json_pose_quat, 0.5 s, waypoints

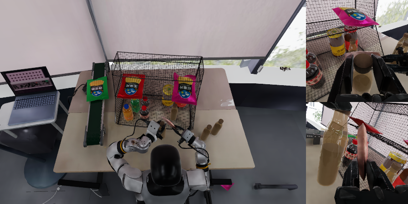R 290 -77 192, 66 75 -1, 71 -62 34, 10. L 285 -10 256, 77 -60 -19, -61 -79 1, 26. Camera -156 47 1129, 55 -1 -83, -4 -100 -1
{"right": {"position": [0.290, -0.077, 0.192], "rotation": [0.175, -0.589, -0.398, -0.681], "gripper": 0.010}, "left": {"position": [0.285, -0.010, 0.256], "rotation": [0.209, 0.731, -0.248, 0.600], "gripper": 0.026}}

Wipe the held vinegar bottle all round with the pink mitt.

{"right": {"position": [0.268, -0.058, 0.188], "rotation": [0.177, -0.588, -0.399, -0.681], "gripper": 0.000}, "left": {"position": [0.285, -0.010, 0.257], "rotation": [0.208, 0.730, -0.250, 0.601], "gripper": 0.000}}
